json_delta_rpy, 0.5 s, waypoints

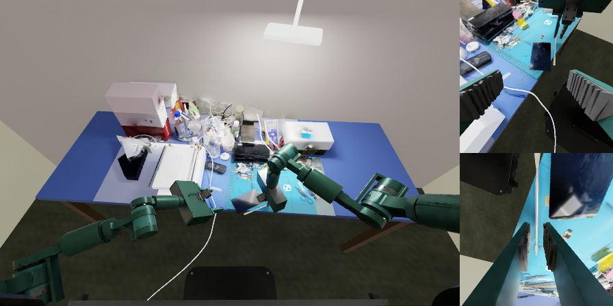R 424 -169 43, 4 -9 -100, 93 37 0, 16. L 388 58 137, 35 -61 -71, -86 -51 1, 80. Base. Camera 59 -1 857, 62 0 -79, 0 -100 0

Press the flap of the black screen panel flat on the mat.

{"right": {"position": {"x": -10.5, "y": -28.3, "z": 70.5}, "rotation": {"roll": 16.0, "pitch": 4.4, "yaw": -19.7}, "grip": 0.97}, "left": {"rotation": {"roll": -0.1, "pitch": -0.1, "yaw": 0.0}}, "base": {"forward": 0.0, "left": 0.0, "turn_left": 0.1}}
